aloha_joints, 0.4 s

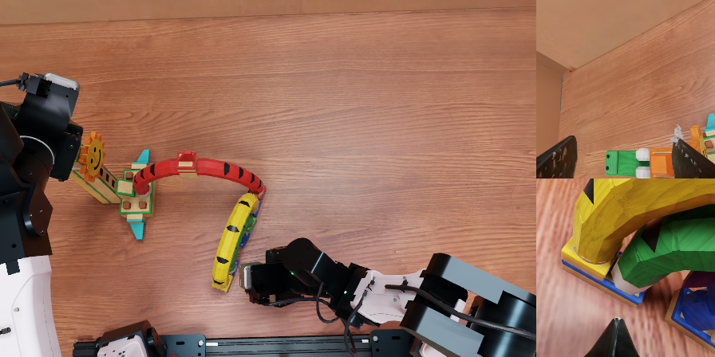R joints 58 94 18 38 -14 -35, 147 62 34, 20 77 -61, 94 1 33, 0. L joints 15 65 77 -48 0 38, 316 333 355, 79 21 -57, -14 -85 -51, 55. Camera 19 24 908, 34 1 -94, -2 -100 -1
[0.256, 1.126, 1.345, -0.837, -0.002, 0.661, 0.60, 1.019, 1.648, 0.316, 0.656, -0.240, -0.610, 0.00]

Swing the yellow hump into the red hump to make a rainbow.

[0.256, 1.126, 1.345, -0.837, -0.002, 0.661, 0.60, 1.059, 1.747, 0.405, 0.687, -0.202, -0.577, 0.00]
